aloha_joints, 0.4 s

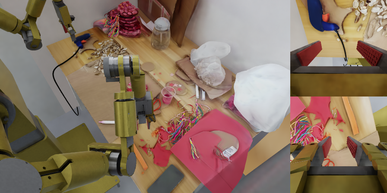R joints -58 96 -135 105 21 -133 -4, 418 -258 69, 0 -7 -100, -88 48 -4, 41. L joints -121 -83 107 -116 -25 143 -34, 407 439 104, -1 0 -100, 2 -100 0, 83. Camera 182 -609 857, 34 48 -81, 81 -58 0
[-2.120, -1.443, 1.873, -2.032, -0.443, 2.499, -0.587, 1.00, -1.005, 1.682, -2.364, 1.832, 0.371, -2.324, -0.076, 0.49]

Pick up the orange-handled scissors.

[-2.120, -1.443, 1.873, -2.032, -0.443, 2.499, -0.587, 1.00, -0.869, 1.812, -2.288, 1.518, 0.309, -2.132, 0.114, 0.57]
